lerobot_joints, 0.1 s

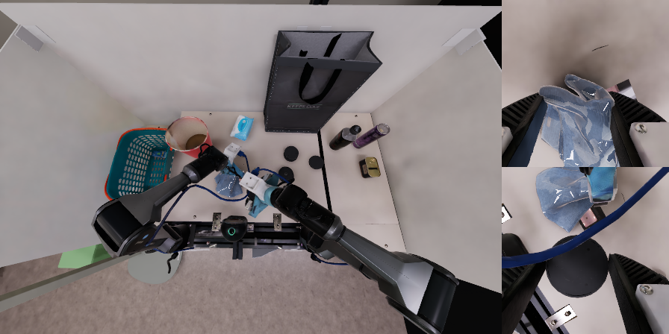R joints 52 74 -55 3 54 -6, 175 -42 131, 19 32 -93, 85 -53 -1, 73. L joints -38 101 -67 2 53 -11, 286 73 37, 12 -7 -99, -48 -88 1, 66. Camera 110 -25 690, 28 0 -96, 1 -100 0
{"right_j1.pos": 51.8, "right_j2.pos": 74.2, "right_j3.pos": -54.7, "right_j4.pos": 2.6, "right_j5.pos": 53.5, "right_j6.pos": -6.2, "right_grip.pos": 78, "left_j1.pos": -37.8, "left_j2.pos": 101.4, "left_j3.pos": -67.4, "left_j4.pos": 1.9, "left_j5.pos": 52.7, "left_j6.pos": -10.7, "left_grip.pos": 70}

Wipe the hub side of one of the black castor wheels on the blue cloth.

{"right_j1.pos": 51.8, "right_j2.pos": 74.2, "right_j3.pos": -54.7, "right_j4.pos": 2.6, "right_j5.pos": 53.5, "right_j6.pos": -6.2, "right_grip.pos": 58, "left_j1.pos": -38.3, "left_j2.pos": 102.0, "left_j3.pos": -66.8, "left_j4.pos": 3.1, "left_j5.pos": 51.2, "left_j6.pos": -10.8, "left_grip.pos": 53}
